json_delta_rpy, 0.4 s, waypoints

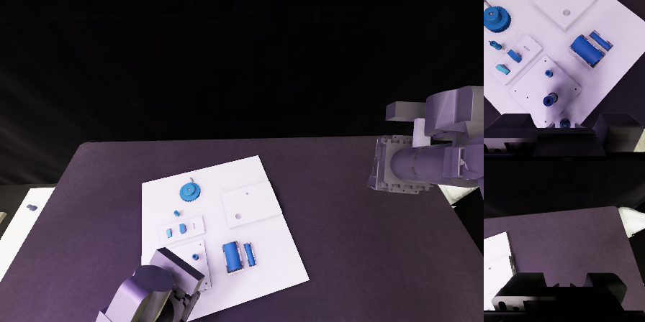R 362 -315 169, 56 -11 -82, -18 -98 1, 21. L 170 135 31, 36 -24 -90, -57 -82 -1, 38. Camera 166 -20 565, 58 -2 -81, -7 -100 -3

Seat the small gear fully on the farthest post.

{"right": {"position": {"x": 0.2, "y": 0.2, "z": 0.3}, "grip": 0.28}, "left": {"position": {"x": -0.2, "y": 0.0, "z": -0.6}, "rotation": {"roll": 0.0, "pitch": 0.2, "yaw": 0.1}, "grip": 0.19}}
